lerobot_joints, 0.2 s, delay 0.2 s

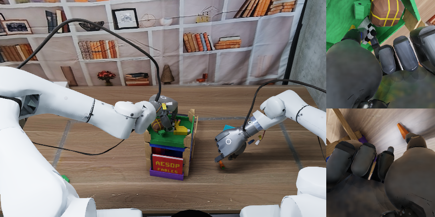R joints 4 -56 -75 -79 -113 56 -55, 480 -212 58, 34 2 -94, 7 -100 0, 33, tips -61 -143 232, -59 -185 231, -28 -136 138, -7 -141 132, 7 -152 120. L joints -53 40 128 -133 -20 51 12, 522 1 217, 8 -2 -100, 99 -12 8, 6, tips -58 159 216, -59 174 216, -32 148 126, -15 158 120, 5 162 111. Camera -182 47 963, 73 -2 -68, -4 -100 -1
{"right_j1.pos": 4.3, "right_j2.pos": -56.3, "right_j3.pos": -75.0, "right_j4.pos": -78.8, "right_j5.pos": -113.1, "right_j6.pos": 55.8, "right_j7.pos": -54.7, "right_grip.pos": 34, "right_thumb_x.pos": -61.1, "right_thumb_y.pos": -142.6, "right_thumb_z.pos": 231.6, "right_index_x.pos": -59.3, "right_index_y.pos": -184.9, "right_index_z.pos": 231.0, "right_middle_x.pos": -28.1, "right_middle_y.pos": -136.2, "right_middle_z.pos": 137.7, "right_ring_x.pos": -6.8, "right_ring_y.pos": -140.8, "right_ring_z.pos": 132.5, "right_little_x.pos": 6.8, "right_little_y.pos": -152.2, "right_little_z.pos": 120.4, "left_j1.pos": -52.7, "left_j2.pos": 40.3, "left_j3.pos": 127.7, "left_j4.pos": -132.6, "left_j5.pos": -19.6, "left_j6.pos": 50.7, "left_j7.pos": 12.1, "left_grip.pos": 6, "left_thumb_x.pos": -57.9, "left_thumb_y.pos": 159.0, "left_thumb_z.pos": 215.9, "left_index_x.pos": -59.0, "left_index_y.pos": 174.5, "left_index_z.pos": 216.5, "left_middle_x.pos": -31.6, "left_middle_y.pos": 148.0, "left_middle_z.pos": 125.6, "left_ring_x.pos": -15.4, "left_ring_y.pos": 157.6, "left_ring_z.pos": 120.3, "left_little_x.pos": 4.6, "left_little_y.pos": 161.9, "left_little_z.pos": 111.2}

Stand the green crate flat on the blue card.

{"right_j1.pos": 4.3, "right_j2.pos": -56.3, "right_j3.pos": -75.0, "right_j4.pos": -78.8, "right_j5.pos": -113.1, "right_j6.pos": 55.8, "right_j7.pos": -54.7, "right_grip.pos": 35, "right_thumb_x.pos": -61.2, "right_thumb_y.pos": -142.9, "right_thumb_z.pos": 231.6, "right_index_x.pos": -59.2, "right_index_y.pos": -184.7, "right_index_z.pos": 230.9, "right_middle_x.pos": -28.2, "right_middle_y.pos": -136.2, "right_middle_z.pos": 137.6, "right_ring_x.pos": -6.8, "right_ring_y.pos": -140.8, "right_ring_z.pos": 132.4, "right_little_x.pos": 6.8, "right_little_y.pos": -152.2, "right_little_z.pos": 120.4, "left_j1.pos": -51.9, "left_j2.pos": 39.9, "left_j3.pos": 128.0, "left_j4.pos": -132.2, "left_j5.pos": -19.4, "left_j6.pos": 50.8, "left_j7.pos": 12.5, "left_grip.pos": 0, "left_thumb_x.pos": -57.9, "left_thumb_y.pos": 158.8, "left_thumb_z.pos": 215.9, "left_index_x.pos": -58.7, "left_index_y.pos": 173.8, "left_index_z.pos": 216.2, "left_middle_x.pos": -31.6, "left_middle_y.pos": 148.0, "left_middle_z.pos": 125.5, "left_ring_x.pos": -15.5, "left_ring_y.pos": 157.7, "left_ring_z.pos": 120.2, "left_little_x.pos": 4.6, "left_little_y.pos": 161.9, "left_little_z.pos": 111.2}
